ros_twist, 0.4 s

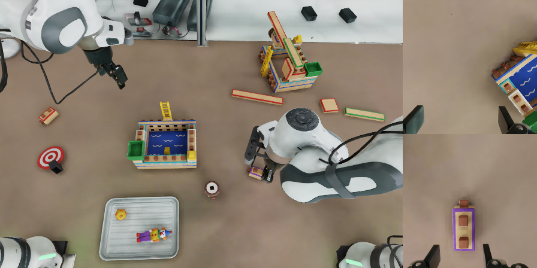R 296 -229 70, 0 0 -100, 94 -33 0, 55. L 542 300 243, -1 -1 -100, -59 -81 1, 88. Camera 11 -1 904, 45 0 -89, 2 -100 1

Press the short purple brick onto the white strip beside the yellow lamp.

right_twist: {linear: {x: -0.001, y: -0.002, z: -0.042}, angular: {x: 0.00, y: 0.00, z: 0.00}}
right_gripper: {position: 0.055}
left_twist: {linear: {x: 0.000, y: 0.000, z: 0.000}, angular: {x: 0.00, y: 0.00, z: 0.00}}
left_gripper: {position: 0.088}
